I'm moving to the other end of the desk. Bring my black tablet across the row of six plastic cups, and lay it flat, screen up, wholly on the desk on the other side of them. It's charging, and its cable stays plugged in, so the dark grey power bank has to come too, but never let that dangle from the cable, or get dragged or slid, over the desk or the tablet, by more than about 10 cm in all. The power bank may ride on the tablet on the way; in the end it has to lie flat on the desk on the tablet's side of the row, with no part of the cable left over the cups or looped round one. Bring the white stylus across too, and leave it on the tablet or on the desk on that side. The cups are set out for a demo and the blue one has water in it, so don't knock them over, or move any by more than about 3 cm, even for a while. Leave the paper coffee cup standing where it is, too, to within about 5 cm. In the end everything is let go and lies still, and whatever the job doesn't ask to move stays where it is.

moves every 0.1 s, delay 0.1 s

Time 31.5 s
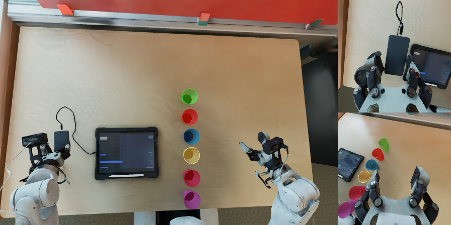C581 R601693249461553575591509542089e631702137 L416708241486583554597501525062e431666129

R463517495491495499493 L565520486
R462517495492495500489e509497513 L563521481
R462517494492495500492e513496515 L563522478
R464519494491494498489 L562523475
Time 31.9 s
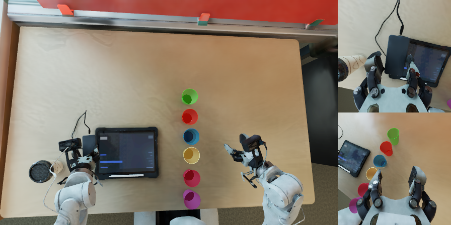C581 R586700246456563565588514546076e631702142 L441716236486583554597501525062e436671124

R463518495491494499492 L562523475
R463517495492495499489 L561525475
R463517495492495499493e504496521 L561527475
R465516495492495500490e508494523 L552535477
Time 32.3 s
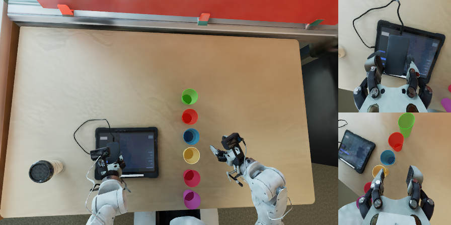C581 R571708242453571552585518550062e629702148 L464726227485583554597501525062e441676121

R470515496493496498493 L544541482e534526486
R474512496494497499493 L528538488e535524485
R478509497495497500500e503495517 L519533490
R484508498496497500495e510493517 L506523495
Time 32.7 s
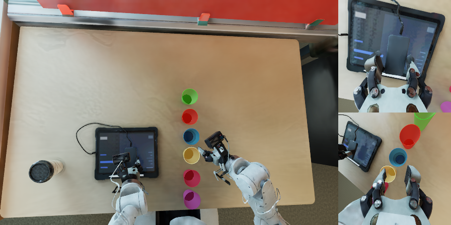C581 R559713240452576542582523552052e628701155 L479740222487583554597500523062e452684117

R487508499497497499500 L502518497
R492504500 L501510498e511505495
R497501500e502498505 L501504498e509504496
Re504498503
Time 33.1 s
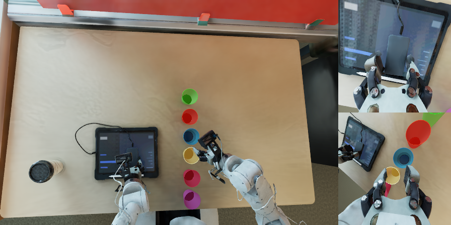C581 R555716239451578538581525554048e630699160 L481745221487583554597500523062e455686115

hold
hold
hold
L500501500500500500515
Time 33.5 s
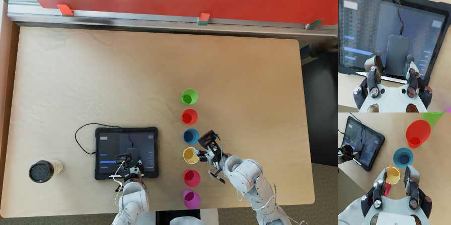C581 R555716239451578538581524554048e631699160 L481745221487583554597500523062e456686115

L500501500500500500515
L500501500500500500512
hold
hold
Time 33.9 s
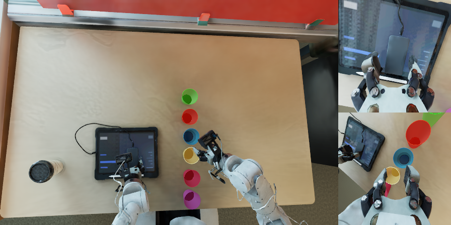C581 R555716239451578538581524554048e630699160 L481745221487583554597500523075e456686115

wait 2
R486502495499502500500 L499486500
R473503491497504500500 L499472501
R454505484495504500500e480500513 L482467513500502497495
R445506482494505500500e474499517 L466469523500504493495e487493506
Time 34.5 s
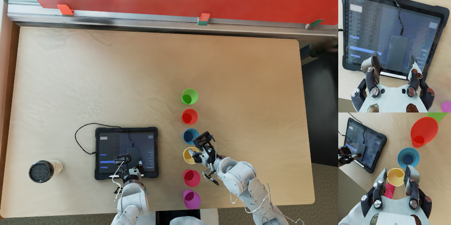C581 R547717237453580538583526548048e625699161 L480740220489585552597499522075e454685116

R439507479495505500500 L447479532501504492490e489495508
R437507478494506501500 L441493533500504491493
R440519476493506501500 L436498534499504491489
R446529477493507501500e458500492 L437498535499504491492
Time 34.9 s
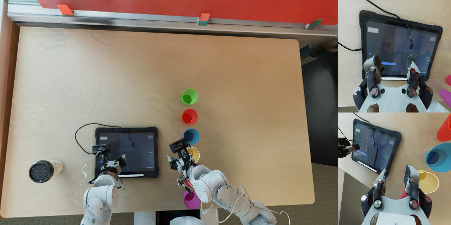C581 R527720229456582536587530538048e613699165 L465734229504585552598486514065e449682119

R464543479492506500500 L443505531499503492491
R478550483493505500500 L451513527499503493494
R492543488495505500500 L471519517499501496500
R497532490496503500500e488504478 L487522508
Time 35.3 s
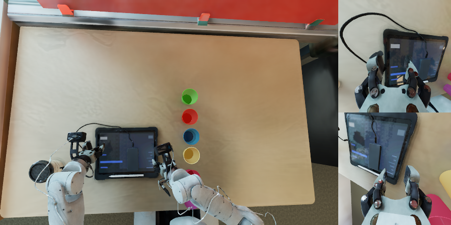C581 R511735223459585533590533527048e601700159 L443737240520585550596474507054e443680131

R499516496e491502486 L499514502
R499506496 L501504500
L501499502
L501499502
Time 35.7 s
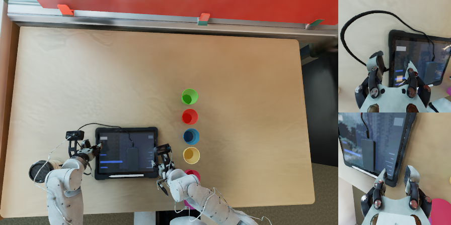C581 R511743220460586531591533524048e598701154 L439743242520585549596473508053e443681134

L501499502
hold
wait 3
R500502501 L501502501
R499505501 L501505502500501499500
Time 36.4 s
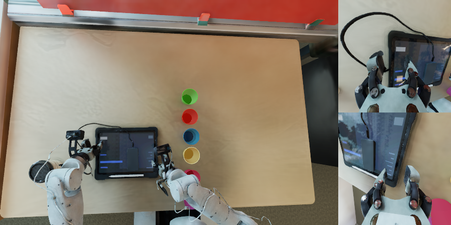C581 R511743220460586531591534524048e598701154 L439743242520585550596473508053e443681134

R499507500 L502506502
R499508499 L501506502
R499508499 L501506501
R499507499e494500494 L501505500
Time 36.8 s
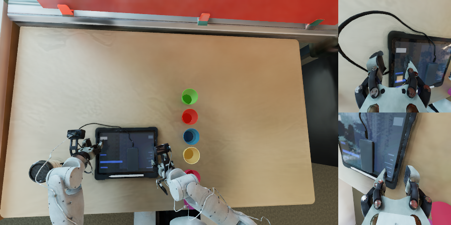C581 R510745221460586532591534524048e597701153 L440745243521584549596472507053e444681136

R500507499e494500494 L501505500
R500507498 L501505500
R501508499 L500506500
R500508499 L500506500
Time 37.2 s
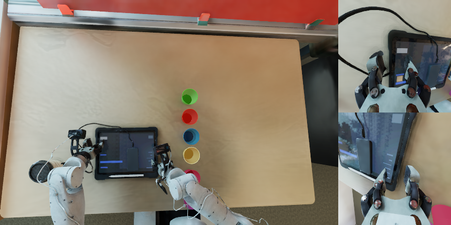C581 R510748220460586532591534524048e596701151 L440747243521584549596472507053e444682136

R500508499 L500506500
R500508499 L501507500
R500508499 L501507500
R500509498 L501507500
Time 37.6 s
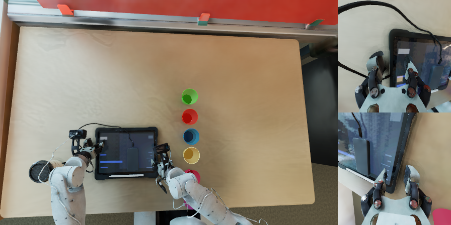C581 R510750221460586532591534524048e596701151 L440749243521584550596472507053e445682136

R500500500500500500500 L500500500
R500500500 L500500500500500500500
hold
hold
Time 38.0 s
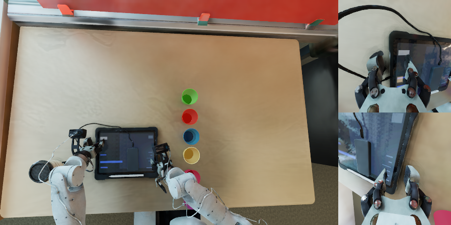C581 R509750221459585533591534524048e595701151 L439749244521584550596472507052e445682137

hold
hold
R500499498 L502499497499500500500
R499497496498501499500 L504497494497500500500
R496497497 L505497496
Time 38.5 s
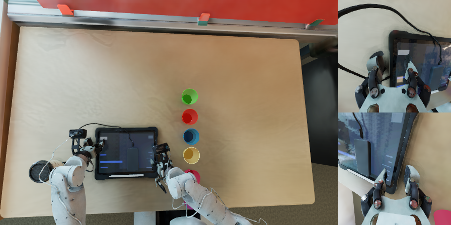C581 R509750221460586532591534523048e595701151 L440749243521584549596472507052e445682137

R494497500 L505498500
R494498501 L506499500
R494497501 L507499500500501499500
R493494501502499501500 L508499500
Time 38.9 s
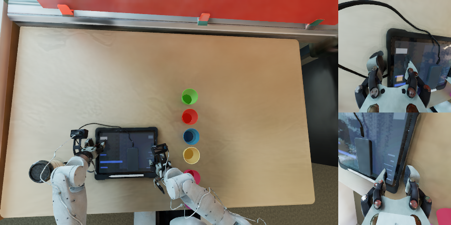C581 R507750220460586531591534523048e594700151 L441749243520585548596473508053e445682136

R493492501 L510498500501502498500
R491490501 L513497500501502498500
R489487501502498501500 L515497501
R488484501502497500495 L516495501501502500495
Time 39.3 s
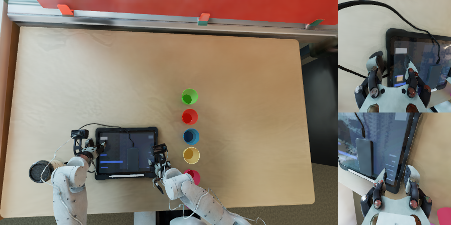C581 R507749220462587531592532523050e593700152 L442749243520585548596473507054e445682136

R486481500502497499494 L517493500501503501495
R486479501502498499495 L517490500501503502495
R486477500502498499505 L516488501500503502506
R486476500502498500500 L516488501500503501500
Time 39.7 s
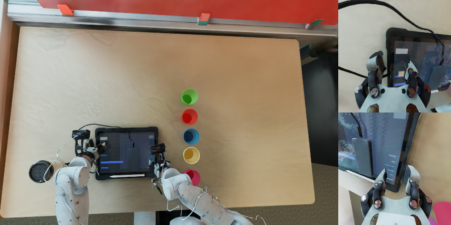C581 R508747220467589531594527522050e592699155 L442747242515586548597479508053e445682135

R486475500502497500500 L515487501501503500500
R485479500503497502500 L515491501501503498500
R484482500503498504500 L514496500500503497500
R485484500502498504500 L515497500500502497500
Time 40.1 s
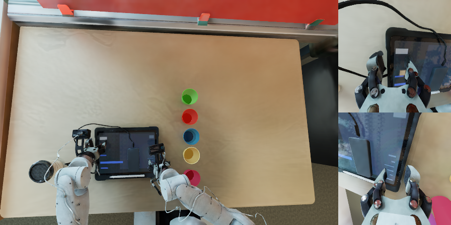C581 R508745220471590531595523523049e591698157 L442744242513587548598482507053e444682134

R485484499502497504500 L515497500501502497500
R485485499502497504500 L515497501501503497500
R486485499502498504500 L515498501500503497500
R486485499502498504500 L515498501500503497500
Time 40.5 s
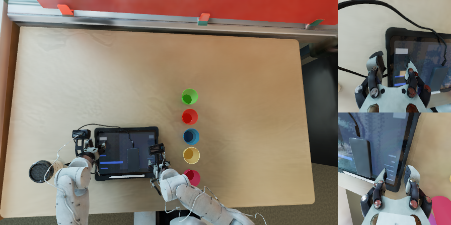C581 R508745220471590531595523523049e591698157 L442743242512587548598482507053e444682134

R485485499502498504500 L515498501501502497500
R486485499502498504500 L515498501501502497500
R486485499502497504500 L515498501500503497500
R489474507502495504500 L517486504500500497500
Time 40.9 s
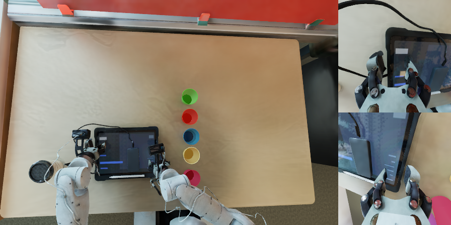C581 R508744221470590531595523523049e591698158 L442743242512587548598482507053e444682134

R492463515502492504500 L519475507500498497500
R497448527503490504500 L523458514502496496500
R500441533503488504500 L525449517502494496500
R509440535503489504500 L534447519503495497500
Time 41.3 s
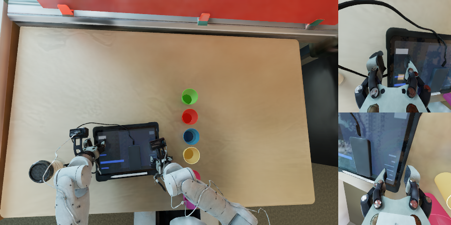C581 R510737226468591528593523529049e592696164 L443737243509588547597483515053e444681135

R516442533503490504500e528477550 L543449520503497497500
R528456525503494503500e549477548 L558462519502501497500
R539467519504497501500 L570473518501505497500e498493530
R545480508503500501500 L577486514500508496500e501494530
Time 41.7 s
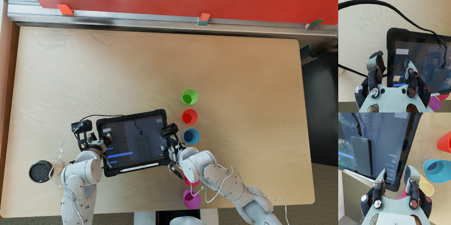C581 R523719241464590525589525538050e606689182 L455718252503587549595482525053e444681145

R545487501503501502500 L578493511500509497500
R545491496502501503500 L579495508500509497500
R545492494501502503500 L580494507500510497500
R545492492502503503500e548494486 L580493506501510497500e518500532
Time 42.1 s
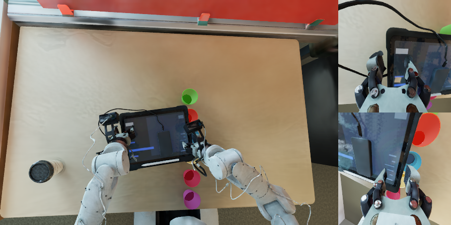C581 R544717244466590528591523535050e625687184 L476717258505587549596483520053e447681155

R544492491502503503500e549491484 L580494504500510496500e519498532
R544493490502502502500 L580495501499510496500
R544493489501503502500 L580495500499510497500
R543493487501503503500 L580495498499510497500
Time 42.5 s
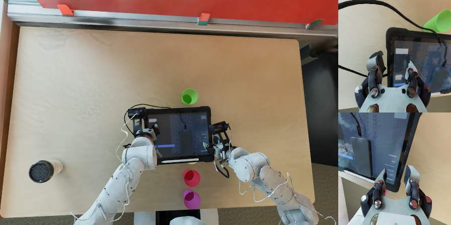C581 R571717242469590531594523526050e647684175 L504716263510587549598483511053e456681168

R543493486502503503500e542483470 L580494496499510497500
R543494485502503503500e542477468 L580494493499510497500
R543494484501503502500 L580494491499511496500
R542494482501503502500 L580494489499511496500
